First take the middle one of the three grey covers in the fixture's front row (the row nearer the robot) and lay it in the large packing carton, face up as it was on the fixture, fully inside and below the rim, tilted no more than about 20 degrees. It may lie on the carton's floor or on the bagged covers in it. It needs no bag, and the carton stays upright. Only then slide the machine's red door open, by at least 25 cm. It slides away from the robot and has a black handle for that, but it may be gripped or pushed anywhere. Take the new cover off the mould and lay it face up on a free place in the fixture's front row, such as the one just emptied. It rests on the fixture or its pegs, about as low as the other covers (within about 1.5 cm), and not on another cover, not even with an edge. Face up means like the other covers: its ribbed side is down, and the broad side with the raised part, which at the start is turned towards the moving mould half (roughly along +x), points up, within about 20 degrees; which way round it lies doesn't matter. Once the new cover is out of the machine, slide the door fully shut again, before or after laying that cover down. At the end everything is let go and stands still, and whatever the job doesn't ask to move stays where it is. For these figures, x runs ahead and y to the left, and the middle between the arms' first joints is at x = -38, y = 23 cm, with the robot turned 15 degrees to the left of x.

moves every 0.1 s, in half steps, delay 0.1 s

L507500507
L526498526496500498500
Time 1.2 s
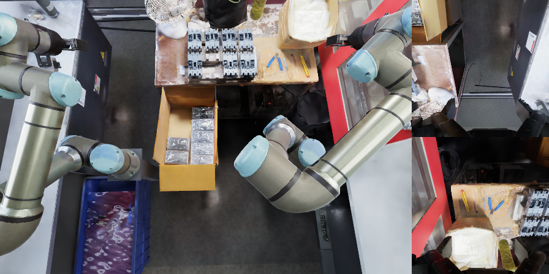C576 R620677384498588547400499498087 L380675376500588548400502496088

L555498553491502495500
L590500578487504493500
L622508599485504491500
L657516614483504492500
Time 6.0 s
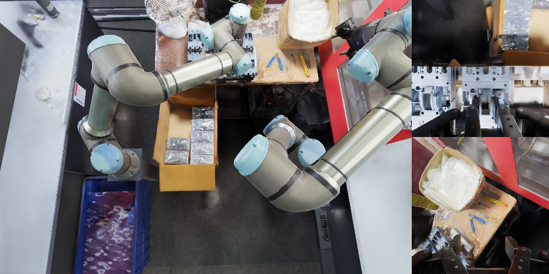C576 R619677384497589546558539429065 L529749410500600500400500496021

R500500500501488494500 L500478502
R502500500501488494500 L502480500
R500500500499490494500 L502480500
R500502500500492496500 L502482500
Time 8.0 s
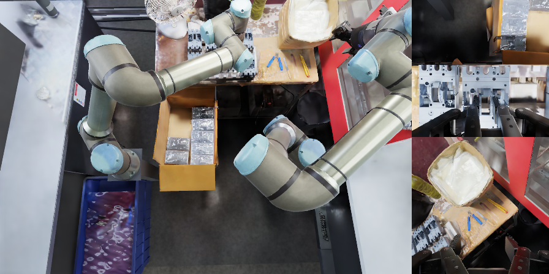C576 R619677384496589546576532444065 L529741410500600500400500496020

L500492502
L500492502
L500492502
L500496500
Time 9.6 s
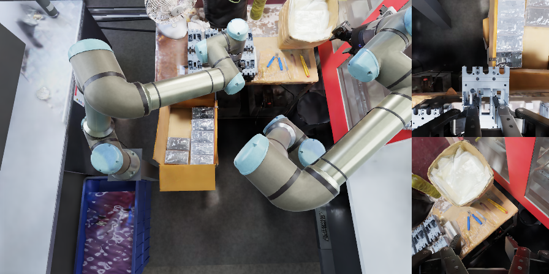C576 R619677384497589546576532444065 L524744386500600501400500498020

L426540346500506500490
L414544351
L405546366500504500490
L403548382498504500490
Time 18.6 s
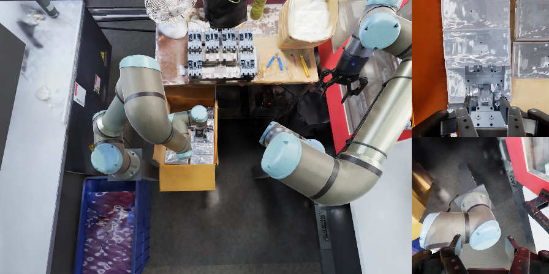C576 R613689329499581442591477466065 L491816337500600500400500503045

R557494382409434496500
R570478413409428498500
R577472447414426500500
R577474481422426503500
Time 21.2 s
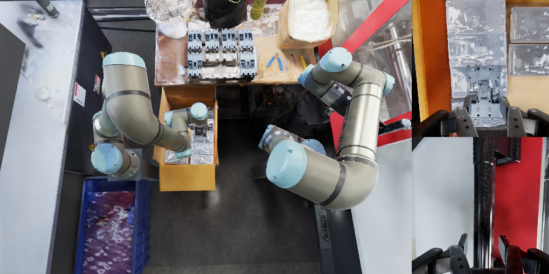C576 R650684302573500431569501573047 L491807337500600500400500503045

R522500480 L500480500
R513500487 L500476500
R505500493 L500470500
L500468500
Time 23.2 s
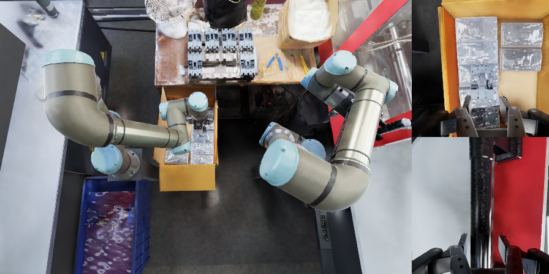C576 R653684300574499433567501574047 L490780337500600500400500504045

R501500512 L502468502
R501500512500496500500 L502468502
R501500514 L502468502
R501500516500494500500 L502468500
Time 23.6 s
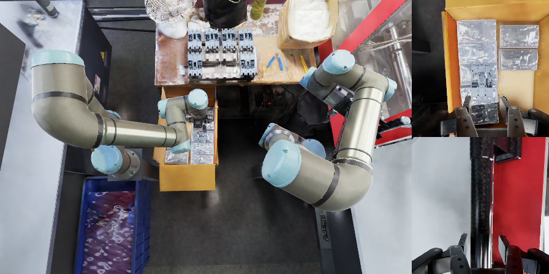C576 R653684302575499434566501575047 L490774337500600500400500504045

R501500516 L502470500
R502500518500492500500 L502468500
R504500520502492500500 L502468500
R504500522502492500500 L502466500
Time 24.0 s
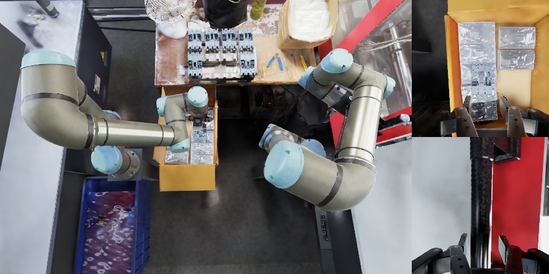C576 R653684304577499437563501577047 L490768337500600500400500504045

R504500520502494500500 L502468500
R502500524500492498500 L502468502
R502500526500490498500 L502468502
R503500530500490500500 L502466502
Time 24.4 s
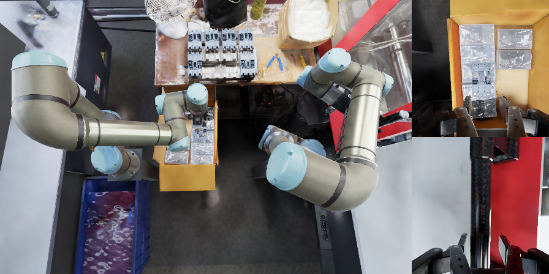C576 R653684308580499440560501580047 L490763337500600500400500504045

R502500526502492500500 L502468500
R503500530502490500500 L502468500
R501500532502488498500 L502468500
R501500536500488500500 L502466500
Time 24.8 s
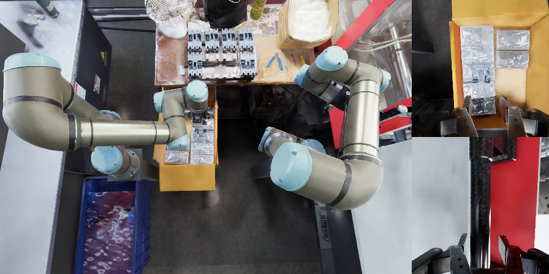C576 R653684312583499444556501583047 L490757337500600500400500504045

R503498536500488500500 L502470500
R503498534500490500500 L502468500
R501500534500488500500 L502468502
R501500536500488500500 L502466502
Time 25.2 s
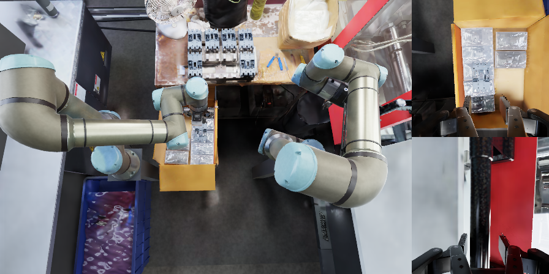C576 R653684318586499449551501586047 L490751337500600500400500504045

R501500534502488500500 L502470500
R501500534502490500500 L502468500
R501500534502488500500 L502468500
R501500534500488500500 L502466502
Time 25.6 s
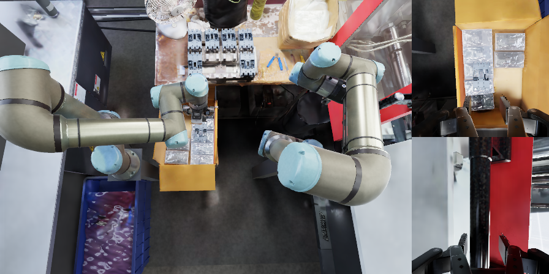C576 R653684323589500455545501589047 L490745337500600500400500504045

R501500534500488500500 L502468500
R501500534500490500500 L502468502
R501500536500488500500 L502468502
R501500536502488498500 L502466502
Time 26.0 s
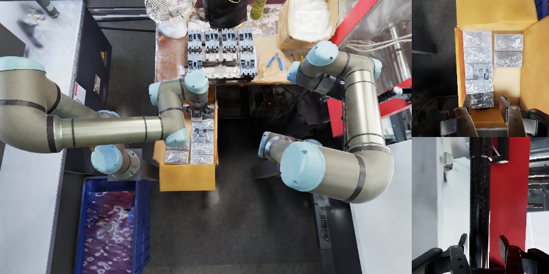C576 R653684329592500461539501592047 L490740337500600500400500504045

R501500534502488498500 L502468502
R501500534502490500500 L504468504500502498500
R499500534500488500500 L505468506
R499500536500488500500 L507468505502504498500
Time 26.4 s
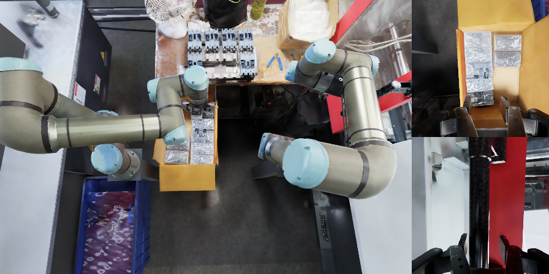C576 R653684334594499467533501594047 L491734338500600500400500504045

R499498534500488500500 L505470506
R501500532500490500500 L509470507502506500500
R501500534502488500500 L511470511502506500500
R501500534502488500500 L511470513502508498500
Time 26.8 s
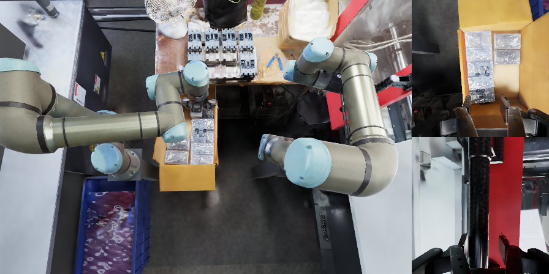C576 R653684340596499473527501596047 L492728339501600501400501507045

R499500534502488500500 L509476513502506498500
R498500520500494500500 L507484507
R498500520500494500500 L509486509502504500500
R500500518500494500500 L509488511502506500500
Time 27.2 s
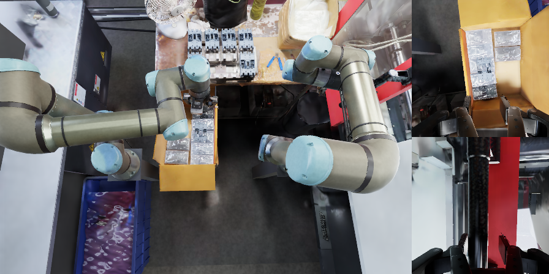C576 R653684345598499478522501598047 L493724341502600502401502510045

R500500524500492500500 L511486513502508500500
R500500524502492500500 L511488511502506498500
R500500522502492500500 L511490511502506500500
R500500520502494500500 L511490511502506500500
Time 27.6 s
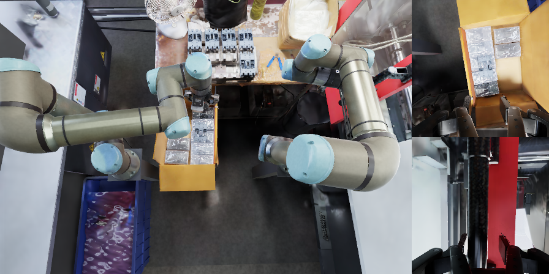C576 R653684348598499482518501598047 L495722342503600503401502515045

R499500516 L507492509
R499500514500496500500 L507494509500504498500
R499500514 L507496509
R499500516500494500500 L509496509500504498500
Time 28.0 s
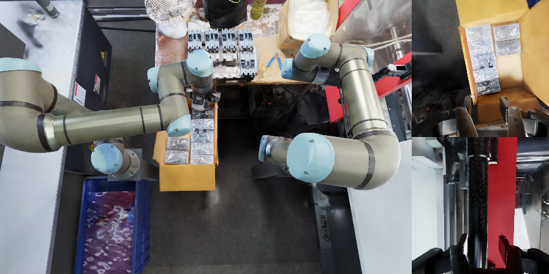C576 R653684350599500484516501599047 L496720344503600504402502518045

R499498514 L509496507502504500500
R499498512502494500500 L507498507
R499500510 L507498507502504500500
R499500510 L507498505
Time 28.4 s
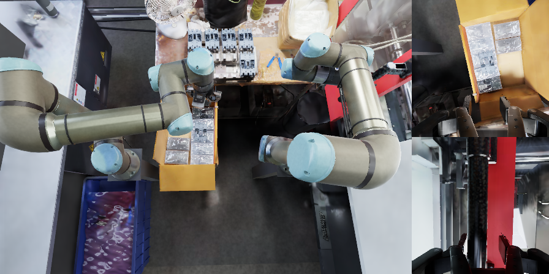C576 R653684352599500487513501599047 L497719345504600504402503520045

R499502508500496500500 L507496505
R499500508 L507498505500502500500
R499500510 L505498506
R499500508 L505500506502504500500
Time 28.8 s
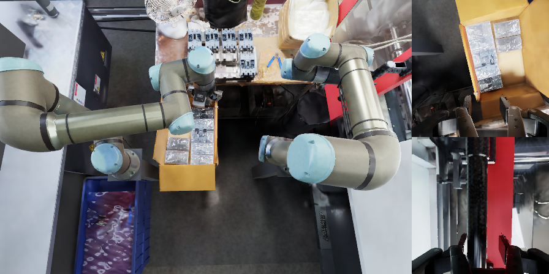C576 R653684353599500489511501599047 L498719346504600505402503522045

R499500508 L505498506
R499500508500496500500 L505500506
R499500508 L504498504500502500500
R499500508 L504498504
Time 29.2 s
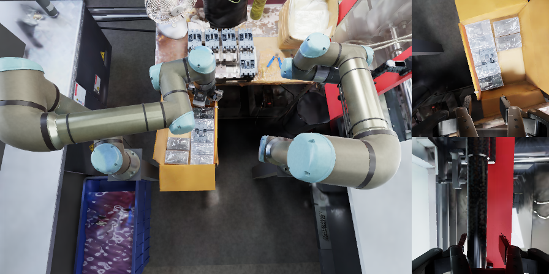C576 R653684354599500489511501599047 L499718347504600505403503523045

R499502508 L504498504500502498500
R499502508 L505500506500502498500
R499500508500496500500 L505500506
R501500506 L504500504
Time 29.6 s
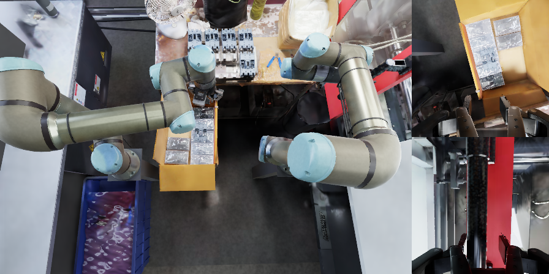C576 R653684355600500490510501600047 L499718347505600505403504525045

R500500504
hold
hold
R498502504 L509494509502506500500
R499502508502498500500 L516490517504512500500
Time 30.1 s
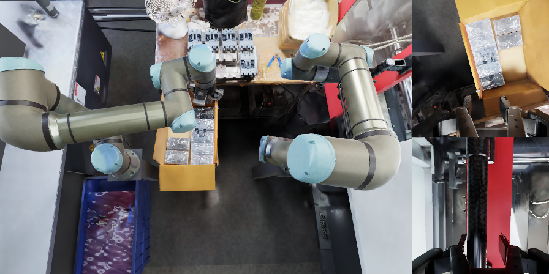C576 R653684356600500491509501600047 L500718348505600505403504525045

R499502512 L520486524504514498500
R499500512502496500500 L518490522504512498500
R499500516500494500500 L520488522504512498500
R500498518500492500500 L520488522504514498500
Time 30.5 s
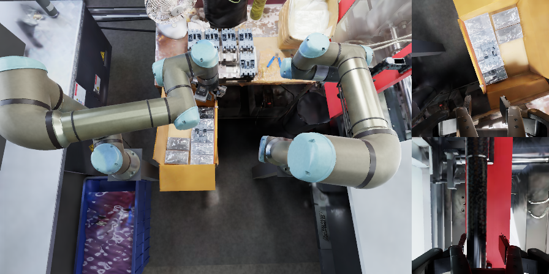C576 R653684357600500493507501600047 L503716351507600507406504533045

R500500522500492500500 L520486524504514498500
R498500522500494500500 L518488522504512498500
R498500526500492500500 L520488520504512498500
R497500532500490500500 L520488522504512498500
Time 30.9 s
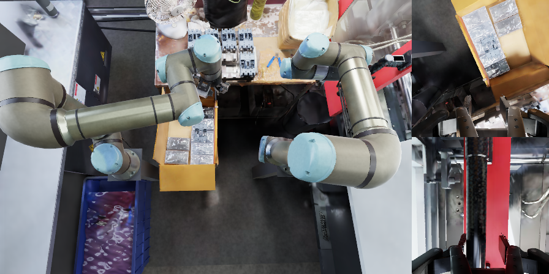C576 R653684361600500497503501600047 L507713355509599509409505541045

R499500534502488500500 L520488524504514498500
R499500532502490500500 L518490522504514498500
R499498532500488500500 L518488522504514498505
R499500532500490500500 L520488522504512498505
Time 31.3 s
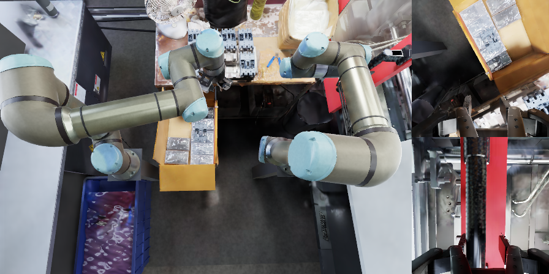C576 R653684366600500503497501600047 L510711359511599510413505549045

R497498534500488500500 L520486524504512498505
R497498534502490500500 L520490522502512498500
R497498534500488500500 L518488522502514498500
R499500534500490500500 L520488522504514498500
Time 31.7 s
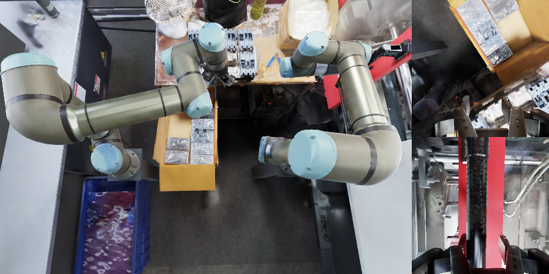C576 R653684372600500509491501600047 L513709363514598511417505556050

R499500534500488500500 L520488524504514498500
R499500532502490500500 L520488522504512498500
R499498532502490500500 L520488522504512498500
R499500532500490500500 L520488522504512498500
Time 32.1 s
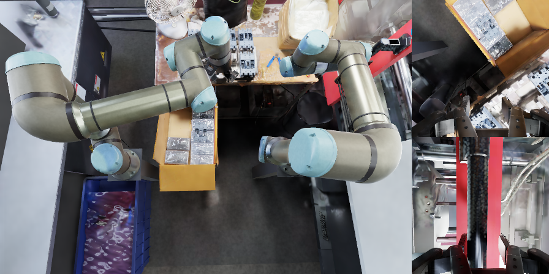C576 R653684377599500516484501599047 L517706367516598512422505563050

R499500534500488500500 L520488524504514498500
R497500532500488500500 L518490522504512498500
R497498532500490500500 L520488520504514498500
R497500532500490500500 L520488522504512498500
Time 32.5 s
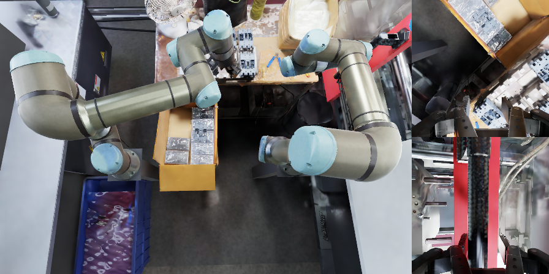C576 R652684383597500523477501597047 L521704371519597513428505569050

R499500534500490500500 L520488524504514498500
R499500534502488500500 L518490522504512498500
R499498532500490500500 L520488522502514498500
R497498532502488500500 L520488522502512498500
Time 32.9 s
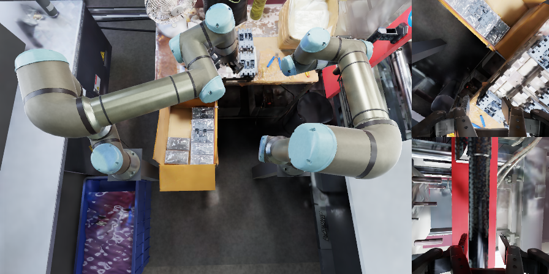C576 R652684388596500529471501596047 L524702375521597513434504575050

R497500532500490500500 L520488522504514498500
R497500532502490500500 L518490520504512498500
R499500532500490500500 L520488522504514498500
R499500532500488500500 L520488522502512498500
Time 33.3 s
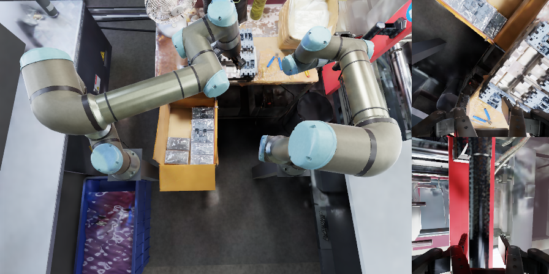C576 R652684394594500535465501594047 L528700379524596513441504580050

R497500534500488500500 L520488522504514498500
R497500532500490500500 L518490520504512498500
R497498532500490500500 L518490522504514498500
R497498532500490500500 L520488522504512498500
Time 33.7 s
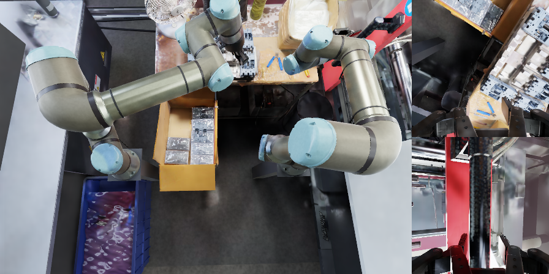C576 R651684399591500541459501591047 L531697383527595513448503585050

R497498534500490500500 L520488524504514498500
R497500532502490500500 L520490520504512498500
R497500532502488500500 L520490522502512498505
R499500530500488500500 L520488522502512498505
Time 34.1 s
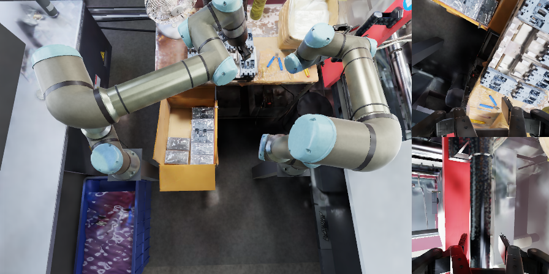C576 R651684405589499546454501589047 L535695387529595513455501589050

R497500532500488500500 L520488524504514498500
R497500532500490500500 L518490520504514498500
R497500534500490500500 L511494513502508498500
R497500534500490500500 L505498506
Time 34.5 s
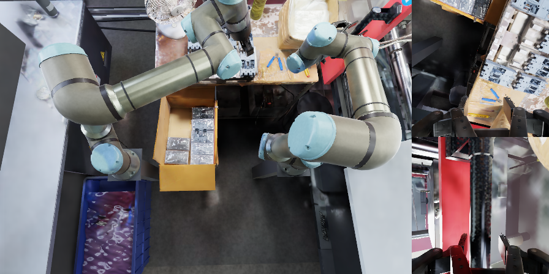C576 R651684411585499552448501585047 L538693391532594513462500593055

R497500530500490500500
R497500528500490500500
R497500528500490500500
R498500524500492500500
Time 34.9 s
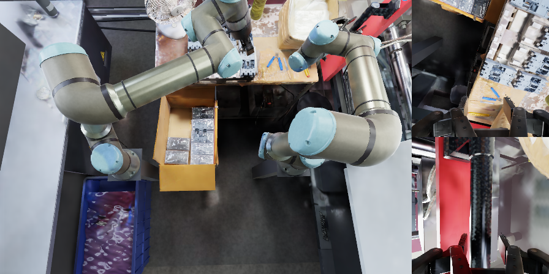C576 R650684416582499557443501582047 L538692391532594512463501593055

R498498518
R488498503500498500518
R479498490500498500518
R470500483500498500518
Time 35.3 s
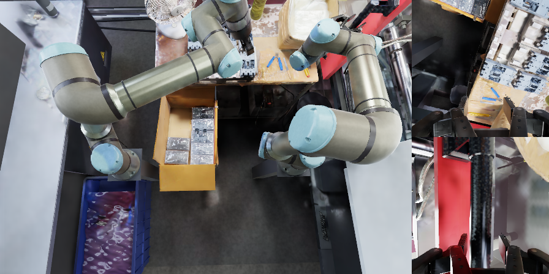C576 R649684418580499559441501580053 L538693391532594512463501593055

R474502478500500502506
R474502480
R476500480
R474502480500500500505
